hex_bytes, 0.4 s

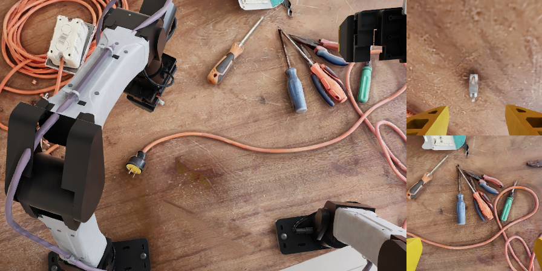R 261 501 264, -5 88 46, 99 1 10, 94. L -102 757 270, -1 100 -3, 43 3 90, 45. Camera 814, 0 97 22, 100 0 0

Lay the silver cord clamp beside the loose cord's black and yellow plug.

8008008008008008000008017EC81880B80080685E
